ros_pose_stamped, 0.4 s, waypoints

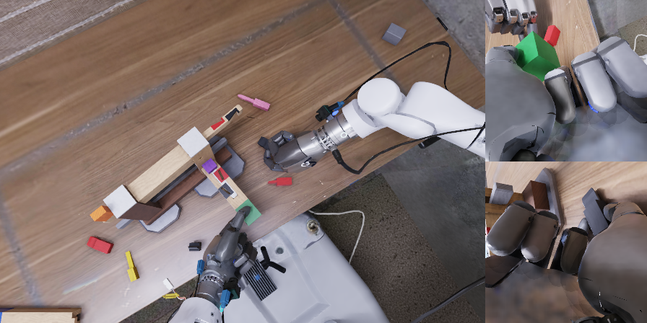R 515 -168 13, 62 18 -76, 24 -97 -4, 22, tips -21 -149 233, -17 -174 233, -4 -138 138, 19 -142 130, 32 -145 124. L 408 -25 95, 28 -96 -3, -7 1 -100, 38, tips -50 144 230, -49 191 231, -18 138 131, 4 142 127, 22 144 123. Camera 386 2 768, 18 -11 -98, -54 -84 0
right_pose: {position: {x: 0.5153, y: -0.1684, z: 0.0128}, orientation: {x: -0.933, y: -0.106, z: -0.340, w: 0.058}}
right_gripper: {position: 0.0216}
right_thumb: {thumb_x: -0.0208, thumb_y: -0.1487, thumb_z: 0.2334}
right_index: {index_x: -0.0174, index_y: -0.1744, index_z: 0.2333}
right_middle: {middle_x: -0.0040, middle_y: -0.1381, middle_z: 0.1384}
right_ring: {ring_x: 0.0187, ring_y: -0.1419, ring_z: 0.1300}
right_little: {little_x: 0.0325, little_y: -0.1451, little_z: 0.1239}
left_pose: {position: {x: 0.4080, y: -0.0247, z: 0.0949}, orientation: {x: -0.123, y: 0.708, z: -0.691, w: 0.075}}
left_gripper: {position: 0.0384}
left_thumb: {thumb_x: -0.0504, thumb_y: 0.1438, thumb_z: 0.2297}
left_index: {index_x: -0.0489, index_y: 0.1907, index_z: 0.2309}
left_middle: {middle_x: -0.0184, middle_y: 0.1383, middle_z: 0.1306}
left_ring: {ring_x: 0.0043, ring_y: 0.1419, ring_z: 0.1270}
left_little: {little_x: 0.0224, little_y: 0.1445, little_z: 0.1233}

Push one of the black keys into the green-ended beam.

right_pose: {position: {x: 0.5138, y: -0.1697, z: 0.0204}, orientation: {x: -0.932, y: -0.113, z: -0.338, w: 0.059}}
right_gripper: {position: 0.0000}
right_thumb: {thumb_x: -0.0212, thumb_y: -0.1477, thumb_z: 0.2340}
right_index: {index_x: -0.0175, index_y: -0.1746, index_z: 0.2334}
left_pose: {position: {x: 0.4088, y: -0.0237, z: 0.0943}, orientation: {x: -0.124, y: 0.709, z: -0.690, w: 0.077}}
left_gripper: {position: 0.0000}
left_thumb: {thumb_x: -0.0505, thumb_y: 0.1435, thumb_z: 0.2298}
left_index: {index_x: -0.0488, index_y: 0.1904, index_z: 0.2309}
left_little: {little_x: 0.0223, little_y: 0.1447, little_z: 0.1231}
